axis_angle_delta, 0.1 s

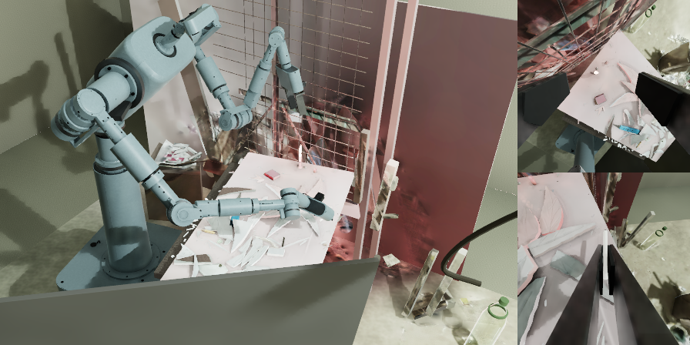R 617 54 57, 25 66 -70, 94 -33 3, 5. L 410 395 275, 29 0 -96, 62 -76 19, 88. Camera 922 -1475 1290, -28 78 -56, 94 34 0

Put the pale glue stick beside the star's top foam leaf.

right position: -0.1 2.6 -0.1; rotation: 0.32 0.90 -0.30 1.7; gripper: 0.1
left position: 0.0 0.0 0.0
